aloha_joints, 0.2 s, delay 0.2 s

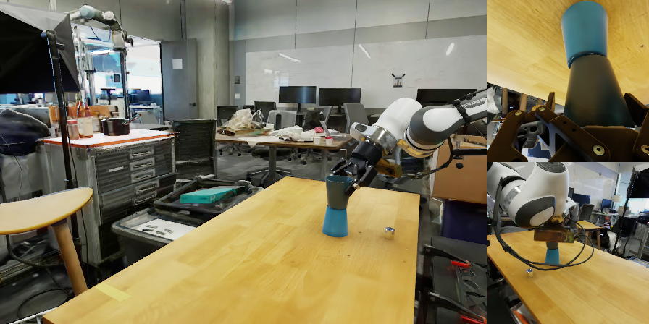R joints 60 -71 -102 -150 -59 152 -45, 462 -72 132, 45 54 -72, -76 64 1, 88. Camera 249 816 400, 50 -84 -21, -86 -51 0
[1.039, -1.241, -1.789, -2.625, -1.027, 2.645, -0.793, 1.00]

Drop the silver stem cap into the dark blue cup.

[0.805, -1.147, -1.524, -2.711, -0.971, 2.489, -0.634, 1.00]
